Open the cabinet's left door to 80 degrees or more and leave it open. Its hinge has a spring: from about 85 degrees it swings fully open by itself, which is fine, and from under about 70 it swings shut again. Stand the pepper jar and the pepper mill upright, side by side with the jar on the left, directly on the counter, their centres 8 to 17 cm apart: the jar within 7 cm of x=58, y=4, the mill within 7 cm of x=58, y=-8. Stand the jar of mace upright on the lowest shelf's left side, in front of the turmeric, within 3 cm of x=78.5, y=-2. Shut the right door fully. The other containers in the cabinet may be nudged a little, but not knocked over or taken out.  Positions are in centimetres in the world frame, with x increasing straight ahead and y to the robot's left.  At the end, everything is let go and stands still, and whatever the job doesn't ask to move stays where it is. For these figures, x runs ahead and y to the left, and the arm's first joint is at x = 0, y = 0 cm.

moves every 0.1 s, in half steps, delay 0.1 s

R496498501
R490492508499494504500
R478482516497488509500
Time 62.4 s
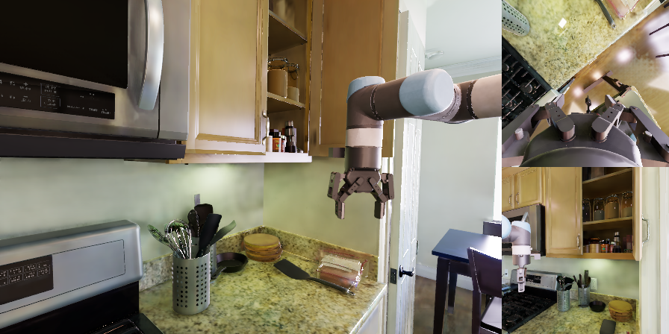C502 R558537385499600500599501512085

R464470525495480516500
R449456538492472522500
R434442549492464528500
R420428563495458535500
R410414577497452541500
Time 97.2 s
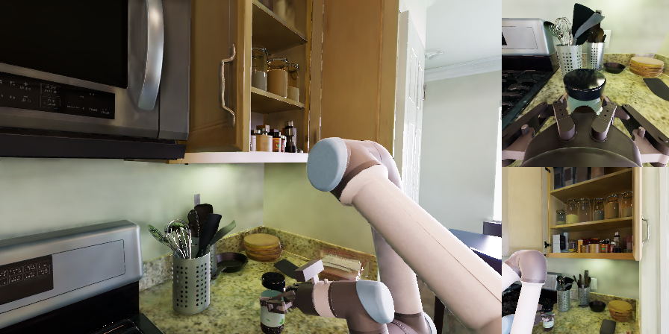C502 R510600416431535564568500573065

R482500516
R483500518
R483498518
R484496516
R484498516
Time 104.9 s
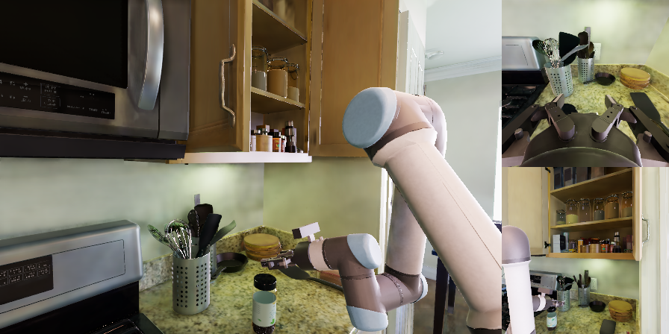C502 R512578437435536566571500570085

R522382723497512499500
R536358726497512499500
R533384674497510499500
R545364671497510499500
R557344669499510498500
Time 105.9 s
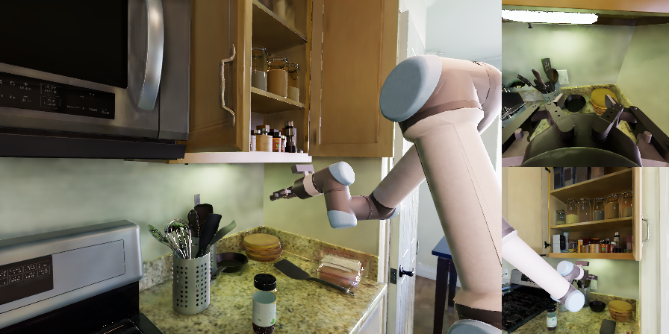C502 R525537490443539573579500562085

R580326587497508499500
R586314574497510499500
R590308561499510498500
R595296550499510498500
R599290538500510500500
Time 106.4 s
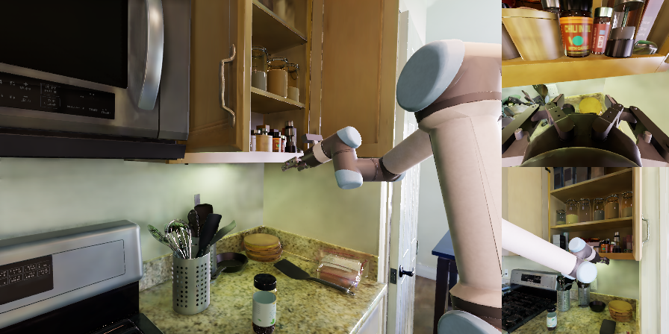C502 R539509503447540575582500558085

R594298523500508500500
R586316511498508501500
R574340500498506501500
R559372495
R542406494500504500500
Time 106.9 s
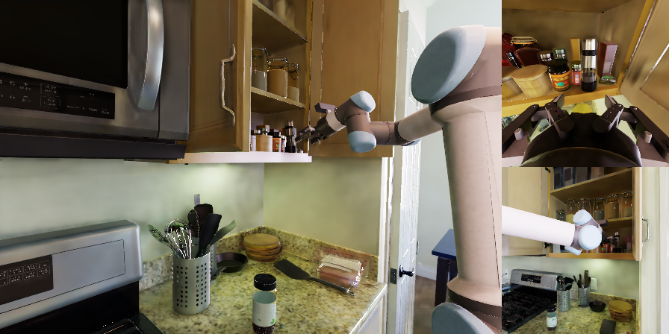C502 R552481506450541577584500554085

R526438496
R514462497
R506478500
R502488499
R502492499
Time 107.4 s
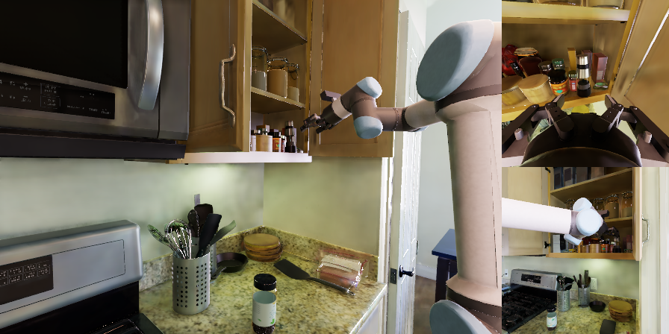C502 R555474505451541577585500553085

R500494500
hold
hold
hold
hold
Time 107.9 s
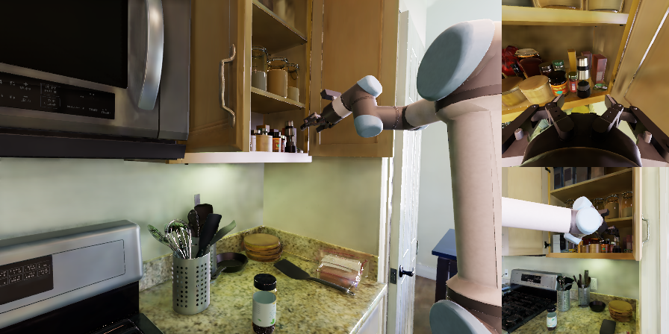C502 R555473505451541577585500553085

hold
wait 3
R492504509500500500481
R485504518500500500481
R479502526500500500481
R473504532
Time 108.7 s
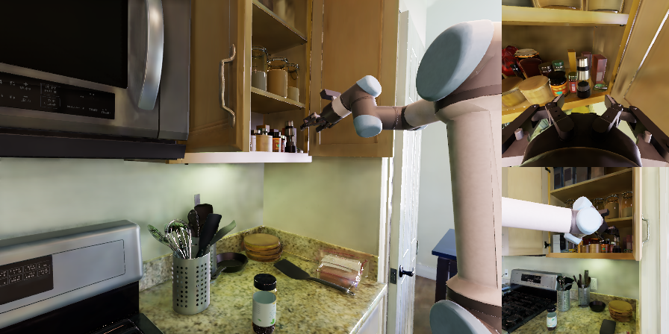C502 R554473506451540578585500553070

R470504535
R470504537
R468504538
R468504538
R468504538
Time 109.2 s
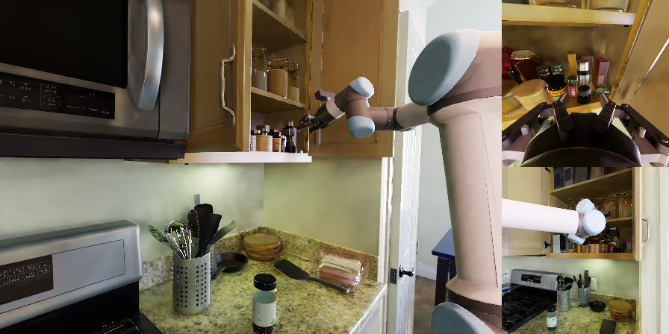C502 R550473511452540578585500553066

R468506538
R467506539
R467506539
R467506541
R469506540
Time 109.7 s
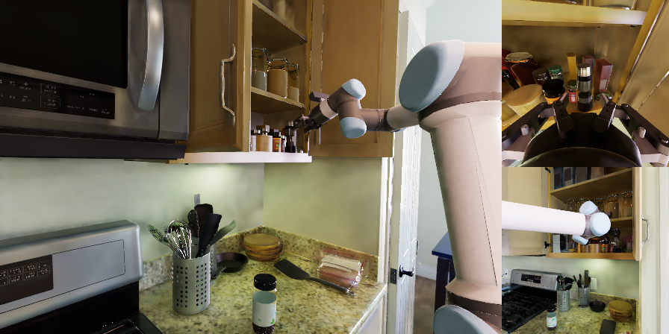C502 R546473516452540578585500553066

R477506531
R478508529
R480508528
R479508526
R481508525
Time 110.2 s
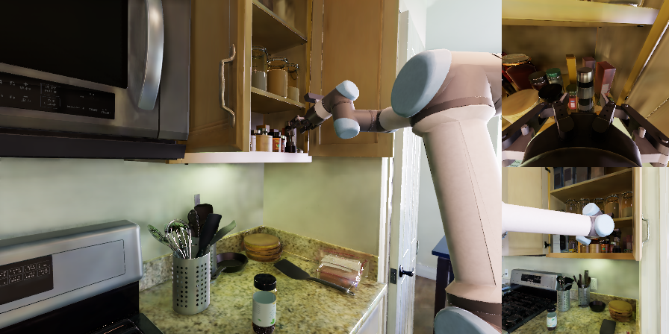C502 R543473521452540578585500553066

R481506525
R483506525
R484506522
R486508522
R485508520
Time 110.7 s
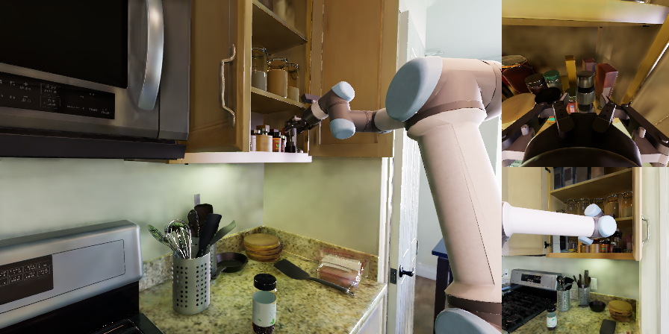C502 R541473524452540578585500553066

R487508519
R489508516
R489508516
R490508514
R492508513
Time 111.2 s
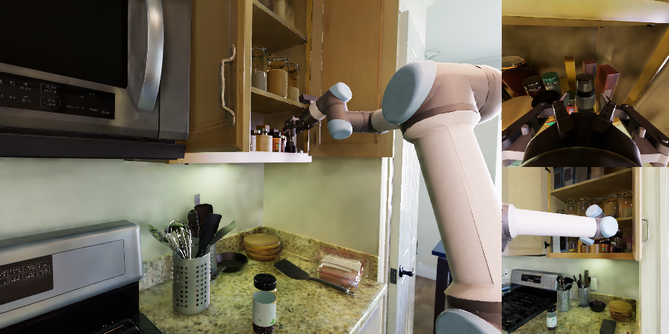C502 R539473527452540578585500553066

R491508511
R493506511
R493506511
R493506511
R493508511
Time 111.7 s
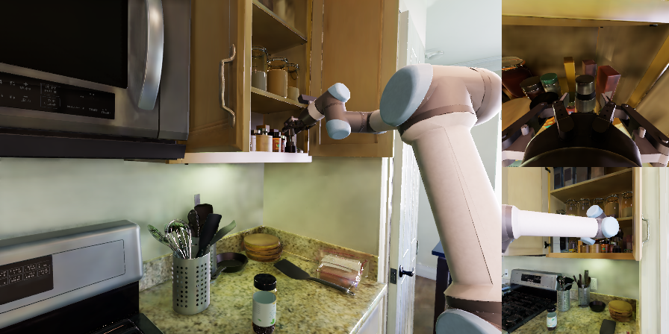C502 R538473528452540578585500553066

R492508509
R492508509
R492508509
R493508511
R493508511
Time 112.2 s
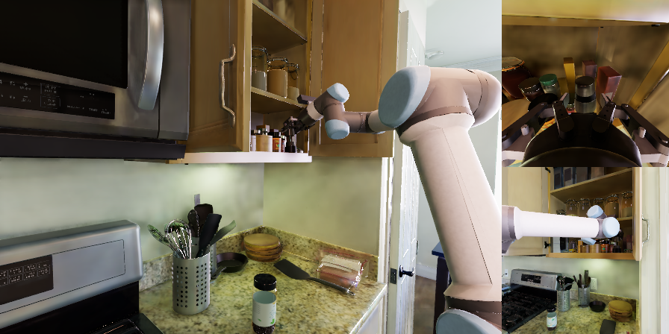C502 R538473529452540578585500553066

R493508511
R492508509
R494508506
R496508506
R495508504
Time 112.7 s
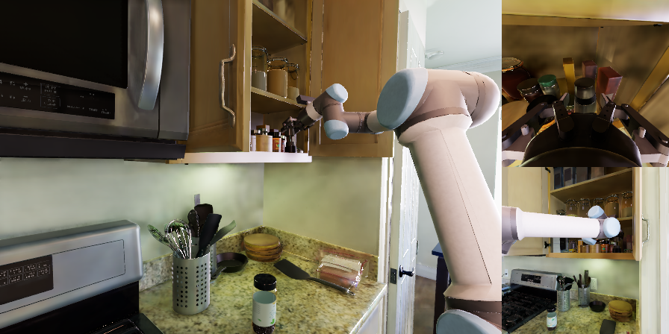C502 R537473530452540578585500553066

R497508503
R497506503
R499506503
hold
hold
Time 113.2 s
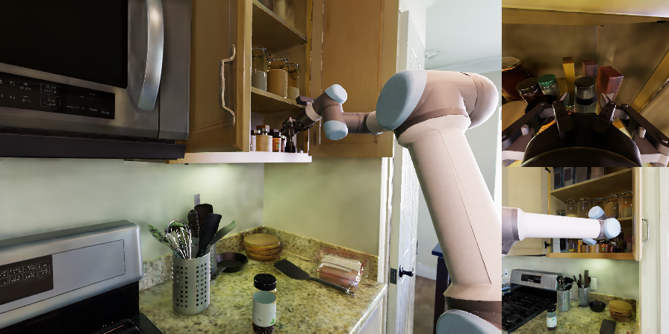C502 R537474530451541577585500553066

hold
hold
hold
R499498498500500500460
R499498498500500500460
R499498498500500500460
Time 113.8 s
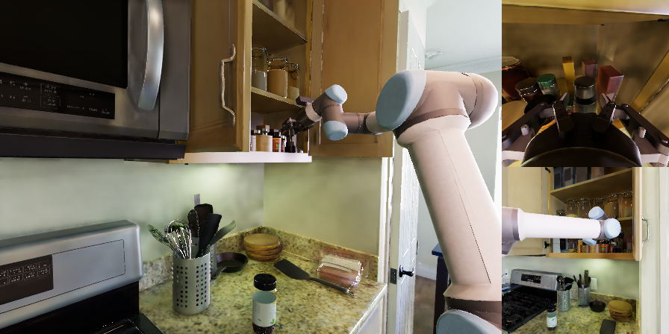C502 R537474530451541577585500553065

hold
R499498498500500500460
R499498498500500500460
R500498500500500500460
R500498500500500500460
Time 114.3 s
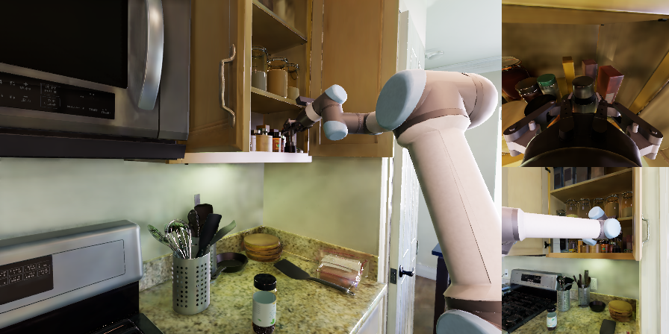C502 R537474530451541577585500553042

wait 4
R503488497
R504478492
R509474484
R515474476
R521478468
R526486464
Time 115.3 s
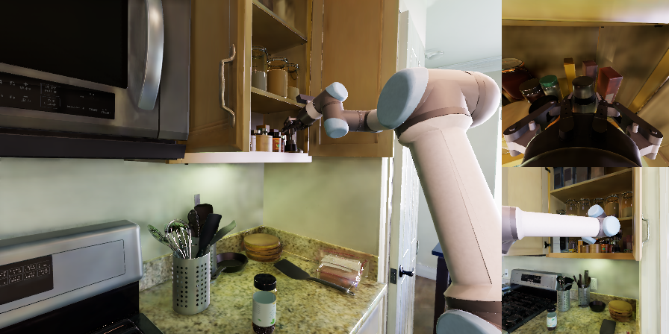C502 R537472529451541577585500553042

R529492461
R529496461
R531496460
R531498460
R531498460
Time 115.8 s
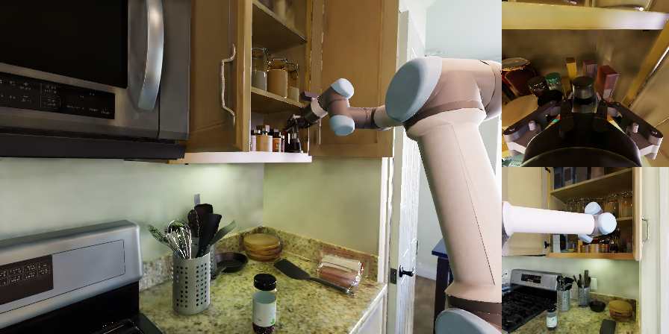C502 R541471522451541577585500553042

R530498458
R530498458
R530498458
R530498458
R529498461
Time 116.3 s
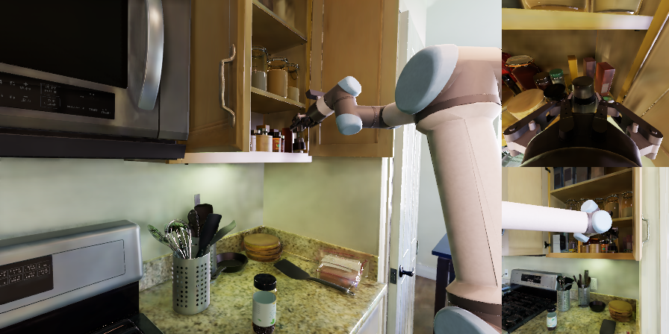C502 R545471516451541577585500553042

R529498461
R529498461
R531498460
R530498458
R530498458
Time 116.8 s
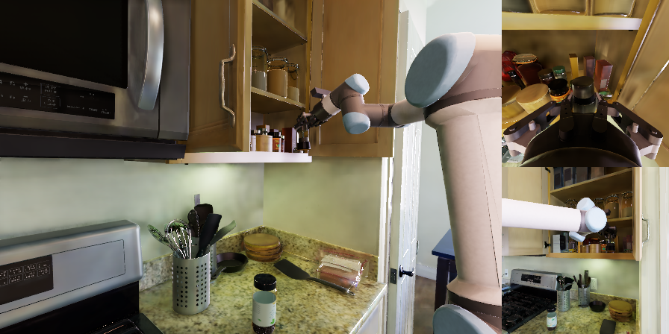C502 R548470511451541577585500553042

R530498458
R530500458
R529500461
R523500469
R522500471
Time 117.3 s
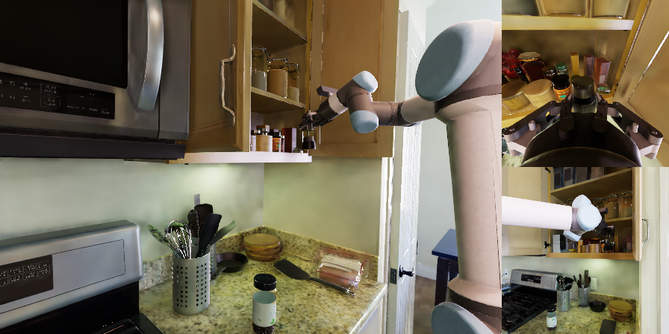C502 R552470504451541577585500553042

R521500474
R521500474
R519498475
R520498477
R518498477
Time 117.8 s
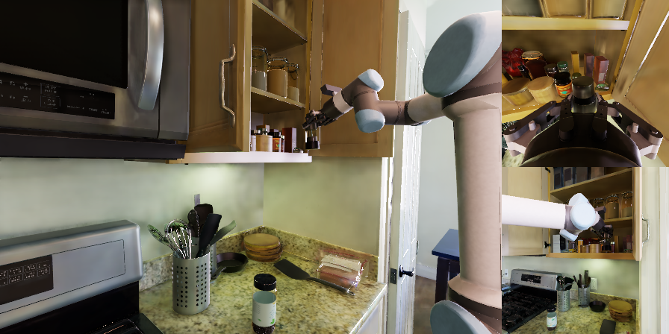C502 R555470501451541577585500553042

R516498480
R520494477
R521488474
R522482471
R523478469
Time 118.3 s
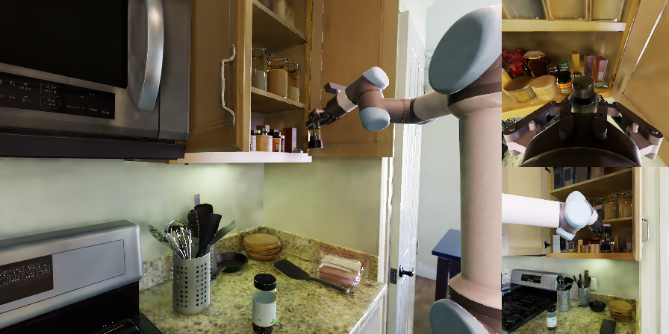C502 R557469497451541577585500553042

R520482477
R516488484
R509494490
R507498496
R506500498
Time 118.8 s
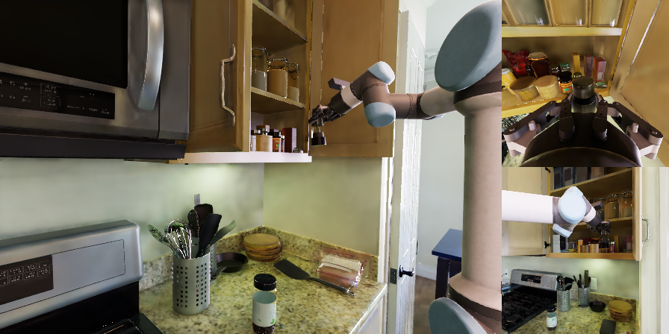C502 R559467494451541577585500553042

R504500499
hold
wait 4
R497506503
R495520510
R488546521
